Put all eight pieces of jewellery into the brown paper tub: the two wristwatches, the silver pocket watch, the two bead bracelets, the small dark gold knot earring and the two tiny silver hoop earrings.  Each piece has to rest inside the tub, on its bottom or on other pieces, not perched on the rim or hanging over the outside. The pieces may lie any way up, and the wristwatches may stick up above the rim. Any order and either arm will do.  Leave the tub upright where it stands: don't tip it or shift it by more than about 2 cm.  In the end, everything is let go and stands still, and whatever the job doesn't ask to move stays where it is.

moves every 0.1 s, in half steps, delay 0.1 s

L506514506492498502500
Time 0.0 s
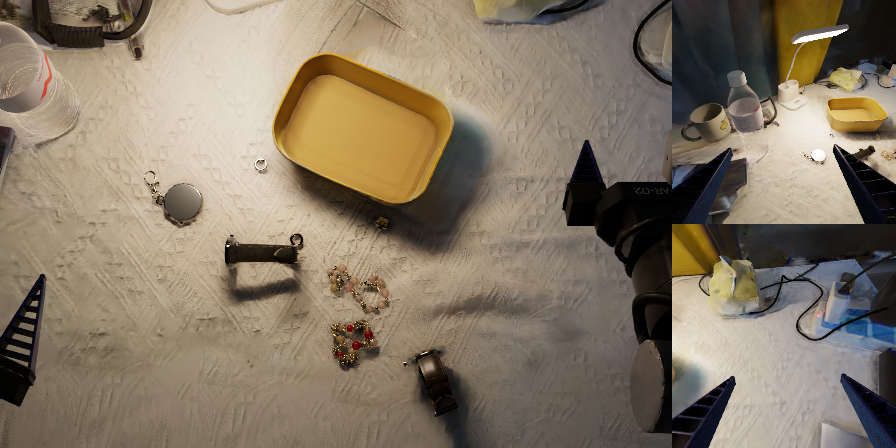C581 R571732304499558581600500501104e565697184 L431701274538525589592501460104e398641159

L515526513486496503500
L536552528470492504500
L548580541454486507500
L567588550446484509474
L575598554441484511474
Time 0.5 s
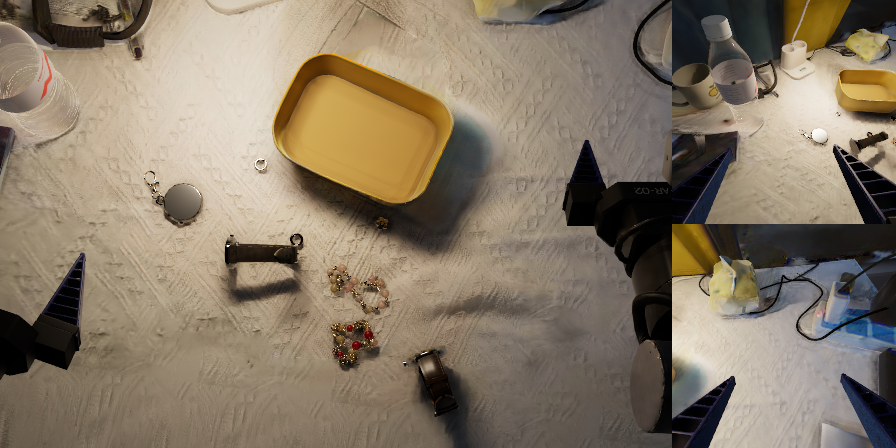C581 R571732304499558581600500501104e565697184 L435714278529548583595498468104e395649165

L585594551431482514465e512668712
L593590547423480514477e553662757
L595582543419480517489e590632777
L596572541419480519500e620592778
L584552535431486518500e617544732
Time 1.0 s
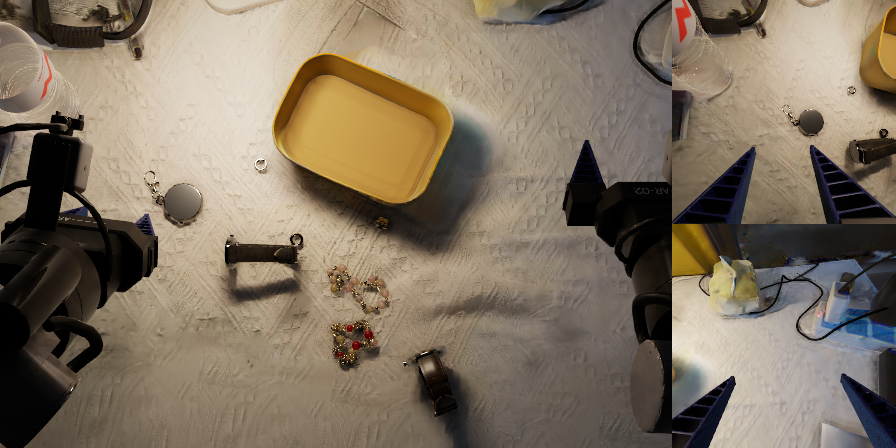C581 R571732304499558581600500501104e565697184 L449736287513584552599493487057e399680203

L566534532449490515500e598506669
L533520520472492510500
L513516509484496505500
L506508504492498500500
Le495488514
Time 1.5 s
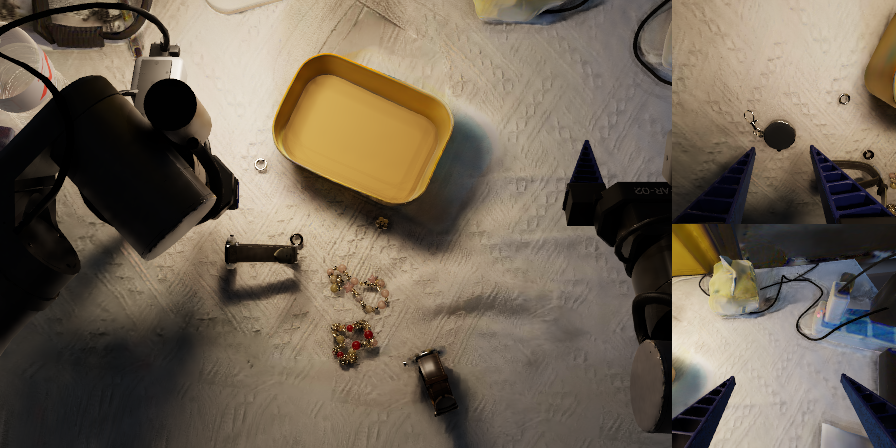C581 R571732304499558581600500501104e565697184 L463745292500599514600500498057e419685239

Le491490511
hold
hold
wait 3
L500500500500494500500
L498502500500488500500
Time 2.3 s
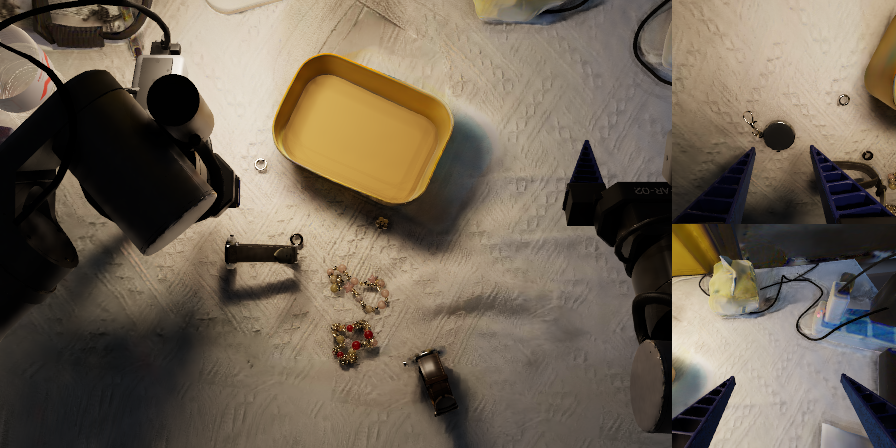C581 R571732304499558581600500501104e565697184 L463745292500599514600500499057e419684240

L496504500500480502500
L496504500500472502500e493488512
L498508498498472500500e487484515
L494508504500478500500
L498510500500478500500
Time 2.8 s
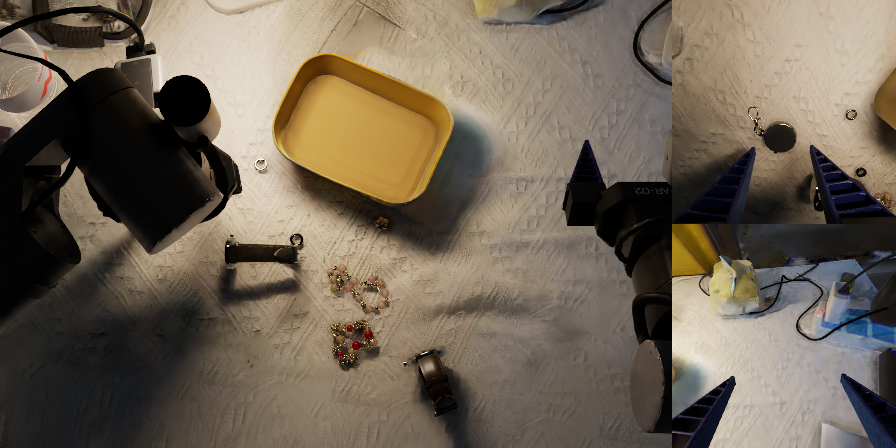C581 R571732304499558581600500501104e565697184 L463746292497599513598500521057e418683242

L498512500500480500500
L496516498498484500500e492492506
L496520498500484500500e489488511
L496518502500490502500
L498518500
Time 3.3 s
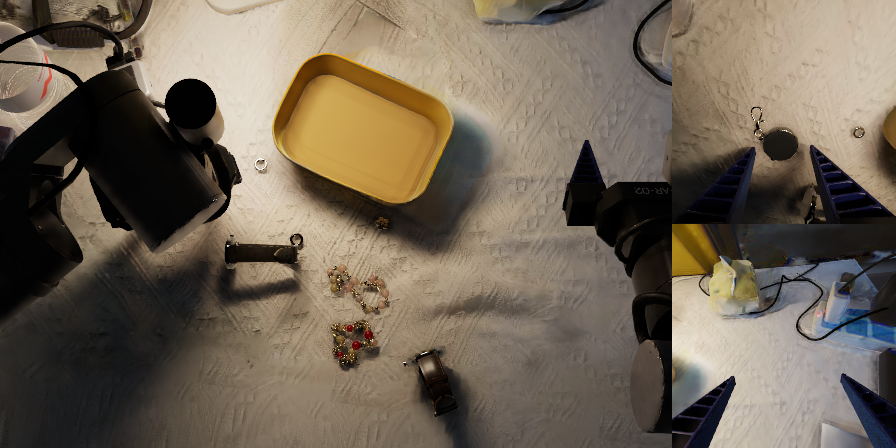C581 R571732304499558581600500501104e565697184 L462750293495599513593500536057e418682243

L500512502
L500508498
L500504498500500500460e490490507
L500502498500500500460e490490507
L498500502502500502460
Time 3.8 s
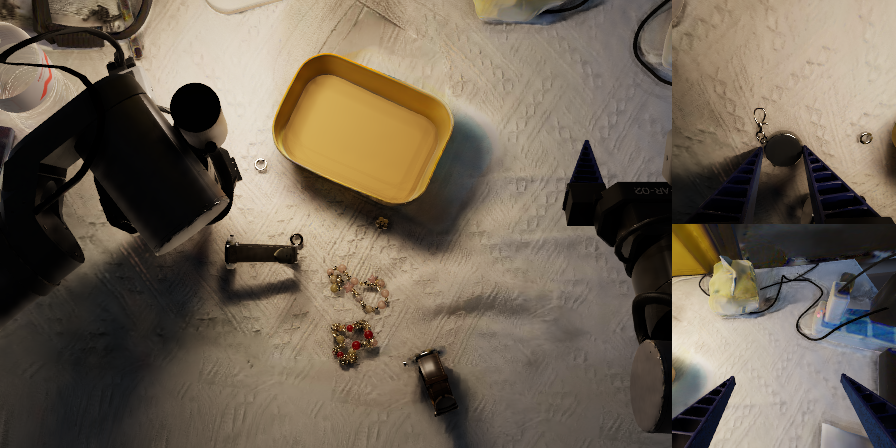C581 R571732304499558581600500501104e565697184 L462753293495599512593500538041e418682243

L500500500500500500461
L502500500500500500461
L502500500500500500461
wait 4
L504488502500508502490
L508476504500516502490
L541454508500534506490
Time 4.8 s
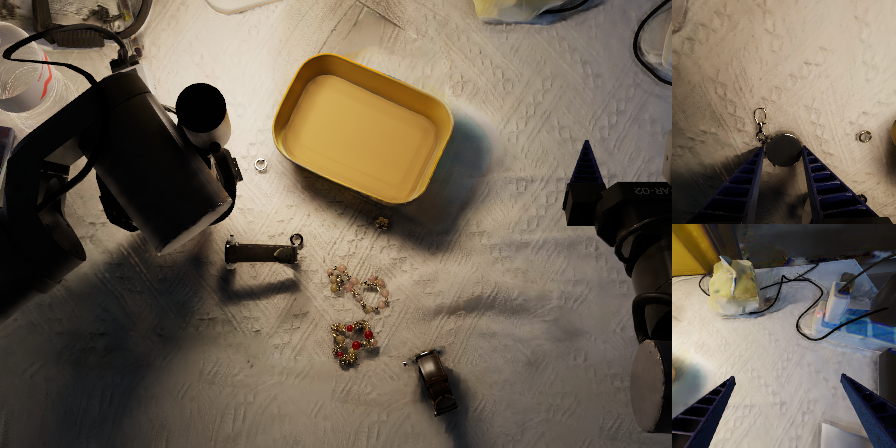C581 R571732304499558581600500501104e565697184 L463751293494599513594501534040e419680245

L565438508501550510490
L595432507500556508490e548454575
L600438500501556510490e560446577
L589454509503548510490
L581470509500536508490
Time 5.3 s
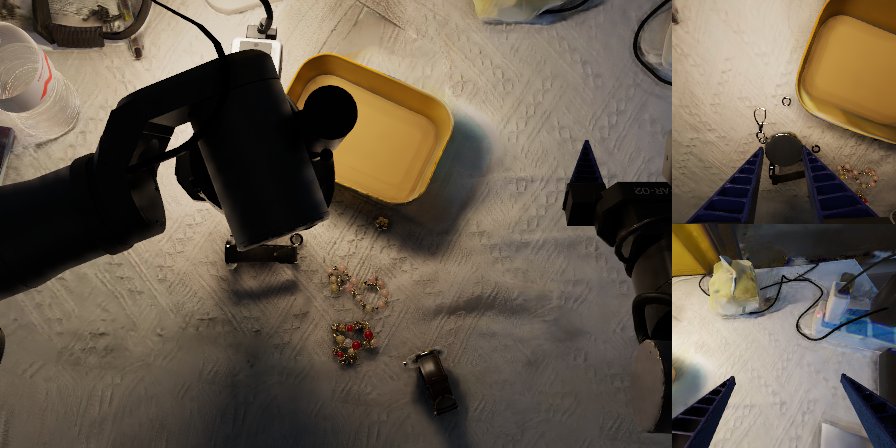C581 R571732304499558581600500501104e565697184 L483737294493599515599509490040e430672260

L568488532500526506490
L565496556500522504490e568450540
L542514562500512504490e554454531
L523526561502508504490
L506548538
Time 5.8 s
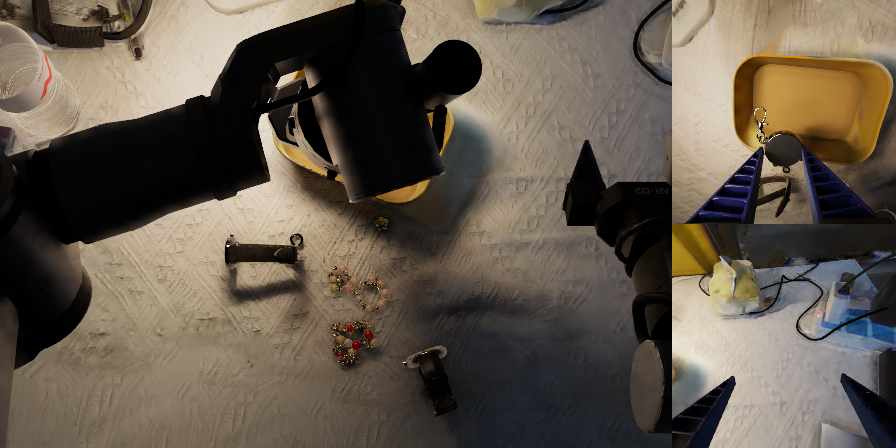C581 R571732304499558581600500501104e565697184 L499736305492598517594513469040e447663268

L501558526500502502490
L497550514
L494540504500502502490
L494526502
L498520498
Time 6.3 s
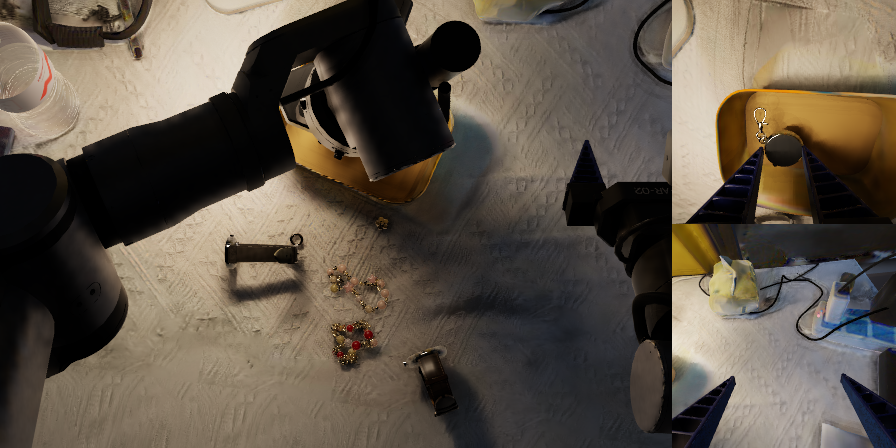C581 R571732304499558581600500501104e565697184 L500747310492598518593514466040e453665267

L498512500
L498510498
L498506498
L500504498
hold
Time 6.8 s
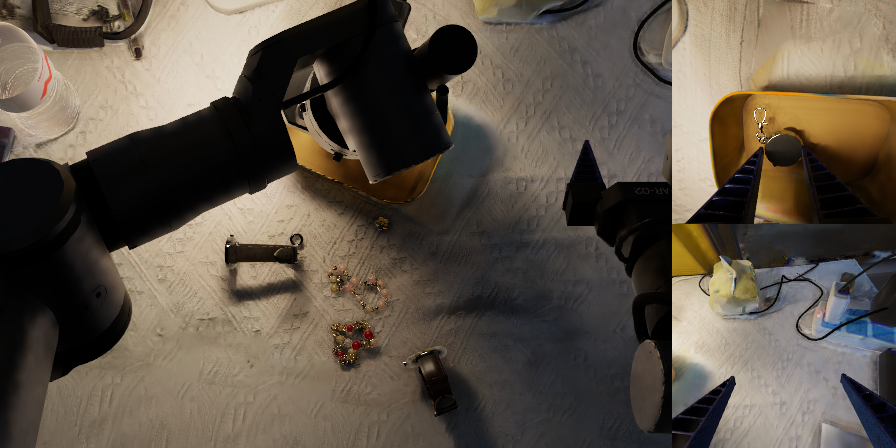C581 R571732304499558581600500501104e565697184 L499749310492598518593514466040e453666266

hold
L500502498498500500514
L500502498498500500512
L500500500500500498510
hold
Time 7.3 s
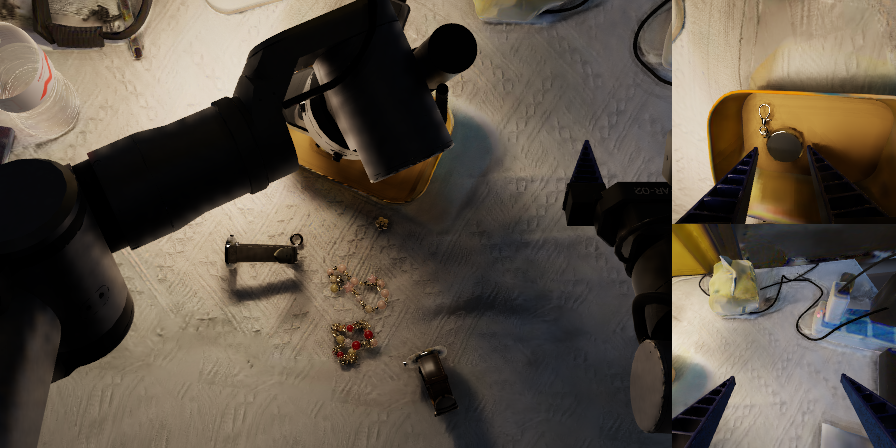C581 R571732304499558581600500501104e565697184 L499749310491598517593515466051e454666266

hold
hold
L498488492502504498500
L493472488504508494500
L485448475507518488500
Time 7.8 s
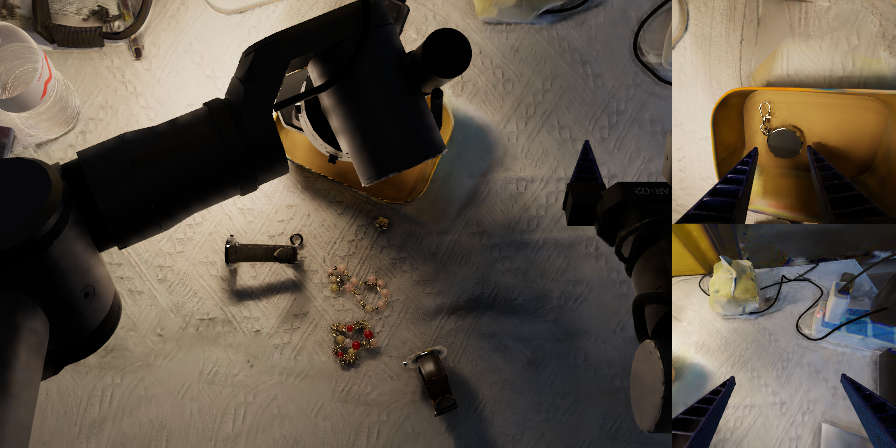C581 R571732304499558581600500501104e565697184 L499747310494598519592513464051e449666266

L478428463511524481500
L470444460513526481486
L466466460511524483486
L456500464509522485485
L450522475511522485492
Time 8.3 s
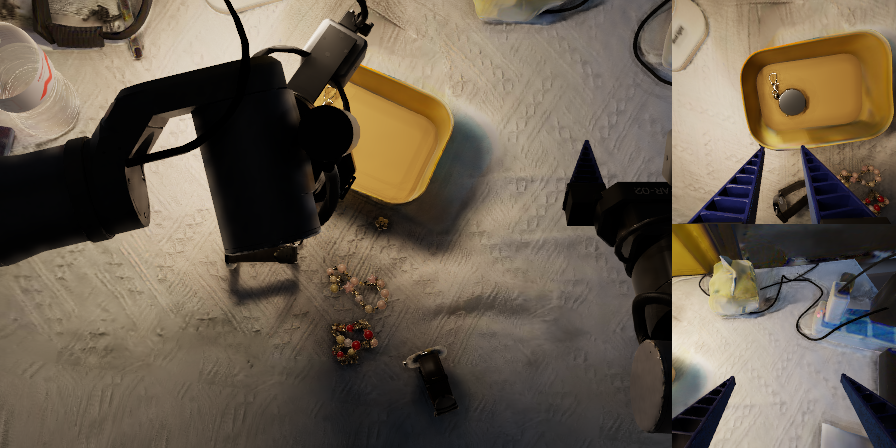C581 R571732304499558581600500501104e565697184 L492735302510596527586505449039e425664264

L453544491507518488500
L464554506505516488500
L477542513506510492500
L481530511502504498500
L494512506
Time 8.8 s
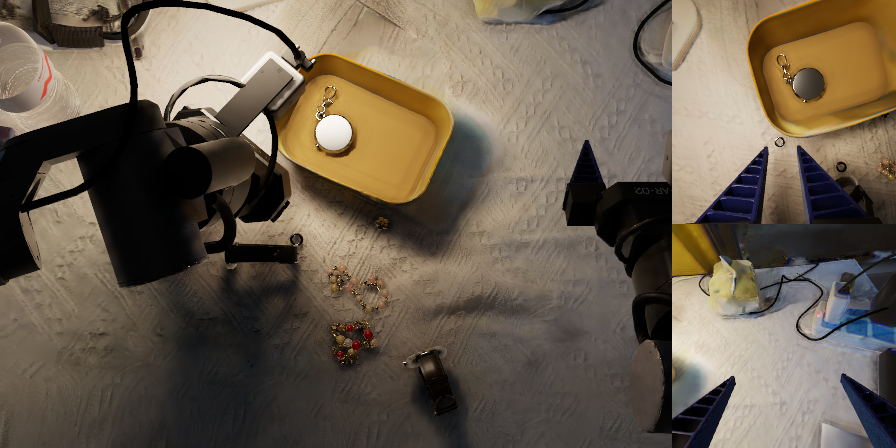C581 R571732304499558581600500501104e565697184 L482744302527591532576500436031e408665253

L494506502
hold
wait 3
L498510496
L498518496
L498526496
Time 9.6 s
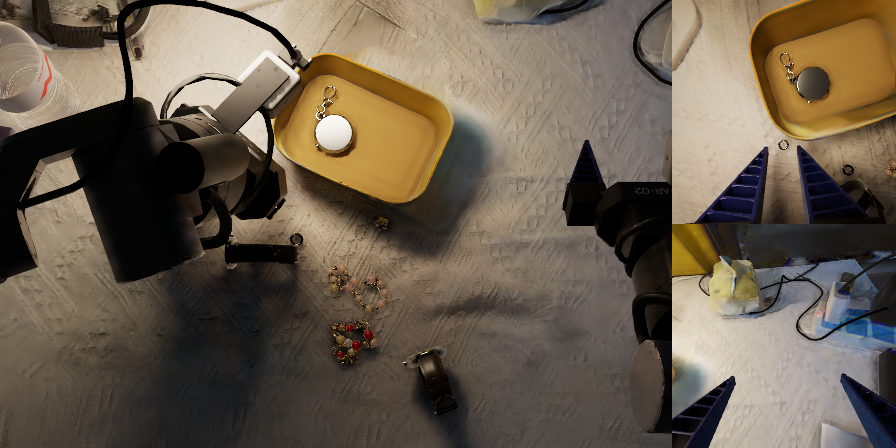C581 R571732304499558581600500501104e565697184 L481747303527591532576500435031e408666253

L500526498
L500522498
L500518500
L498512500
L498508500
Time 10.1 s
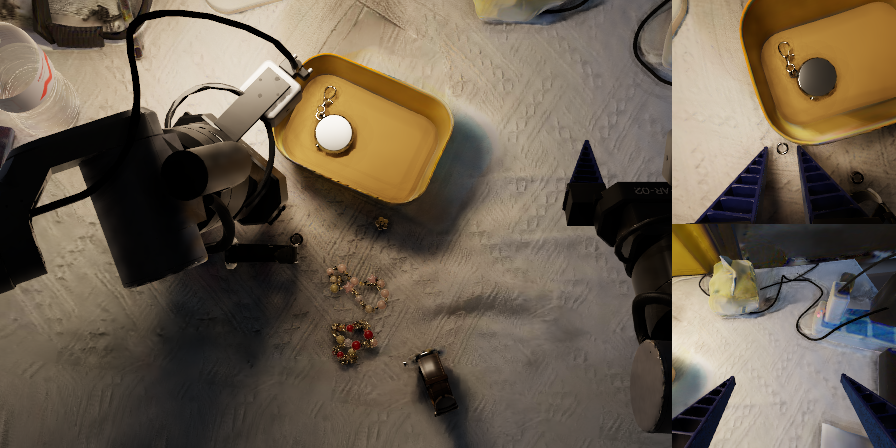C581 R571732304499558581600500501104e565697184 L481752302527591532576500435031e409668252

L500504500500500500469
L500502500500500500469
L500502500500500500484
L500502500500500500490
L500502498500500500490
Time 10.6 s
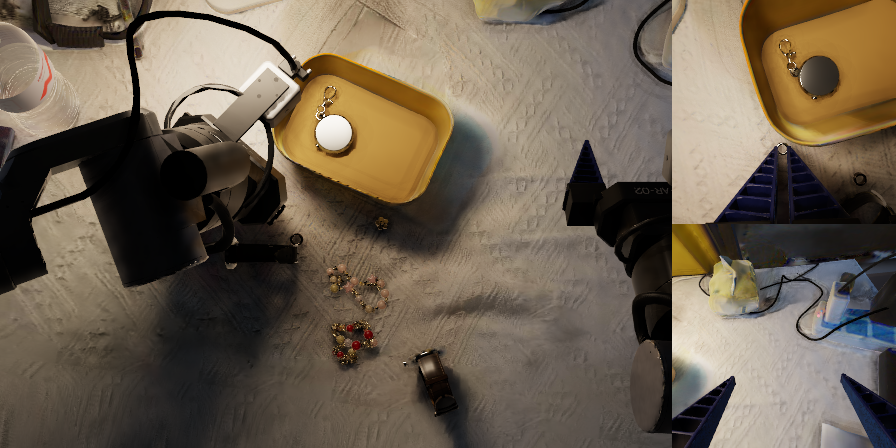C581 R571732304499558581600500501104e565697184 L481752302527591532576500435011e409668251

L500502498500500500490
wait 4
L500486492
L499472486
L507442478
L514420469504500498490
L531424484506502496490
L540438500
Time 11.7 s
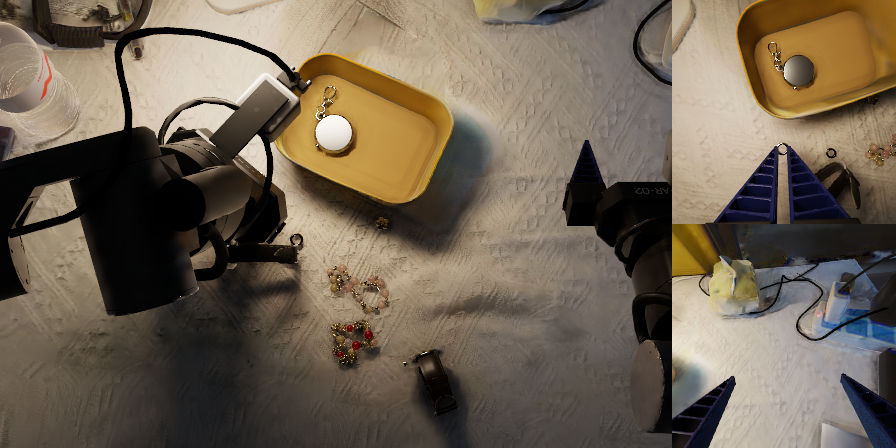C581 R571732304499558581600500501104e565697184 L482741297527591532577500436011e407665252

L561460525
L579478544504502498490
L581510553
L577536554504500498490
L563548545e572534506
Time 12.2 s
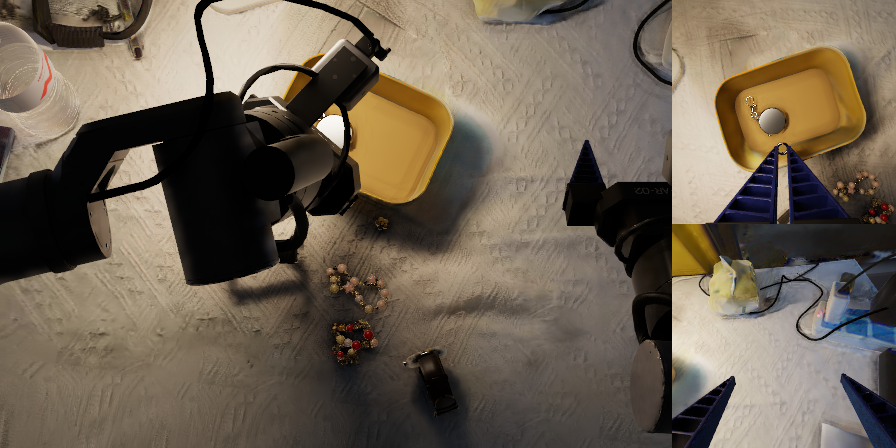C581 R571732304499558581600500501104e565697184 L500738304530589534576499435011e420667259

L546550535e562530498
L529540524
L517530517502498500490
L511518511
L506512506
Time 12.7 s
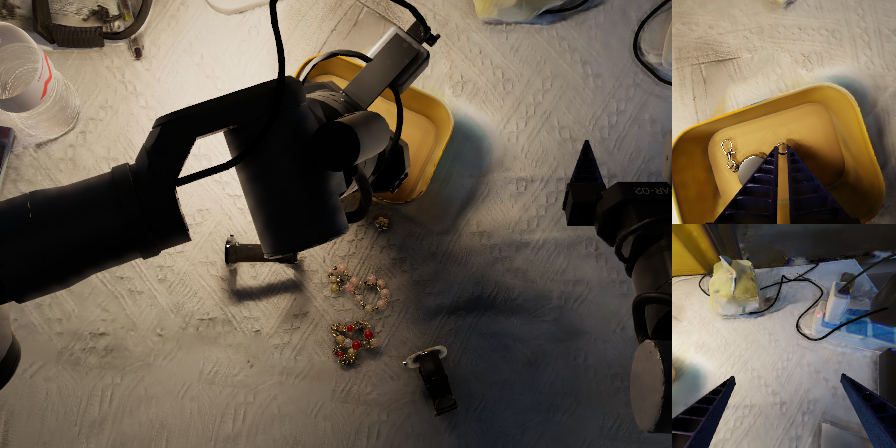C581 R571732304499558581600500501104e565697184 L510748310530589535576500435011e432673259

L502506506
L502504504
L502500504
hold
L500498504
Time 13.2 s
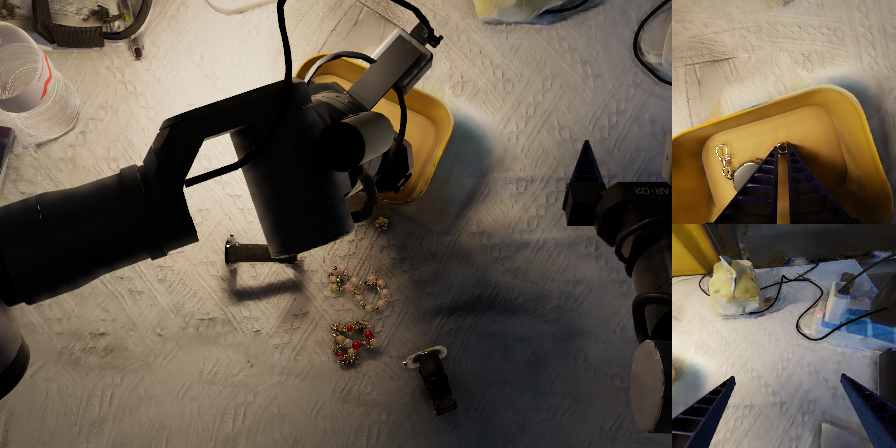C581 R571732304499558581600500501104e565697184 L510750311530589535576500435011e434674259

L502498504
L502498502
L502496502
L502496502
L502496502
L500496502
L500496502
L500498504
hold
